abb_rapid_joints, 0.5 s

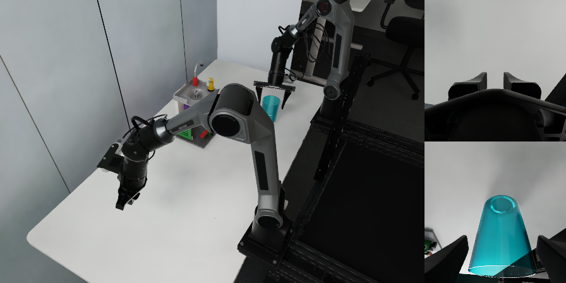R joints -11 101 -40 32 51 37, 219 -258 80, -13 47 -88, -96 -28 -1, 86. L joints 18 105 -61 -1 37 1, 364 408 130, 25 7 -97, -28 96 0, 23. Camera -106 758 851, 37 -63 -69, -86 -51 0
T_ROB_R: MoveAbsJ [-11.5,101.5,-40.4,31.6,51.2,36.7], vmax, fine, tool0;
T_ROB_R: g_MoveTo 85.9;
T_ROB_L: MoveAbsJ [18.2,104.6,-61.2,-1.0,36.6,0.5], vmax, fine, tool0;
T_ROB_L: g_MoveTo 23.2;

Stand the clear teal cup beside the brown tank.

T_ROB_R: MoveAbsJ [-10.1,104.3,-39.2,33.8,47.7,34.1], vmax, fine, tool0;
T_ROB_R: g_MoveTo 85.8;
T_ROB_L: g_MoveTo 22.3;
